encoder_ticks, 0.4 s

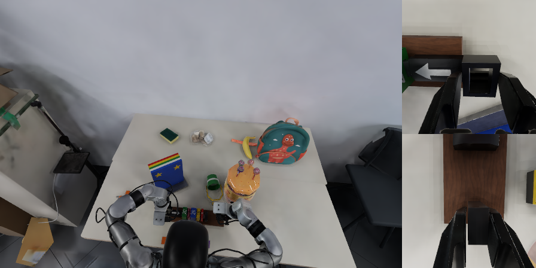R joints -47 -64 39 -12 13 35 67, 254 -133 31, 0 43 -90, 100 0 0, 14. L joints -93 63 -90 5 14 -48 -63, 254 136 41, -3 -2 -100, -1 100 -2, 34. Camera -78 -38 1030, 64 3 -77, 8 -100 3
1511,1315,2488,1906,2197,2451,2813,14,987,2763,1022,2109,2210,1500,1331,34

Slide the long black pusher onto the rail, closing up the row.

1511,1315,2488,1906,2197,2451,2813,0,985,2755,1022,2108,2205,1506,1329,0
